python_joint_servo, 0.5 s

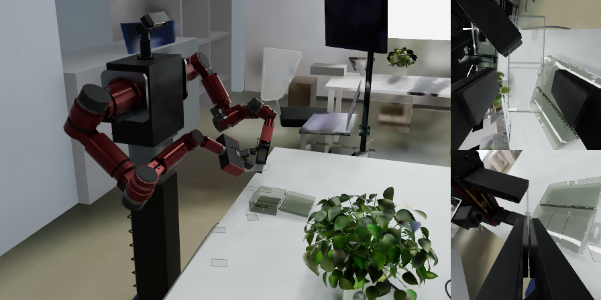R joints 146 -81 10 97 23 -50 -102, 441 -27 176, 51 66 -55, 44 -75 -49, 1. L joints -121 -92 136 -83 -60 56 122, 473 21 164, 9 -88 -47, -24 44 -87, 59. Camera 946 -1676 866, -32 88 -34, 94 34 0
right.servo_j([2.552, -1.417, 0.173, 1.695, 0.398, -0.880, -1.774])
right.gripper.move(0.001)
left.servo_j([-2.110, -1.605, 2.373, -1.452, -1.043, 0.972, 2.123])
left.gripper.move(0.059)

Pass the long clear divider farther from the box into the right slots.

right.servo_j([2.567, -1.481, 0.151, 1.665, 0.355, -1.007, -1.720])
right.gripper.move(0.000)
left.servo_j([-2.105, -1.486, 2.353, -1.627, -1.021, 1.090, 1.814])
left.gripper.move(0.064)
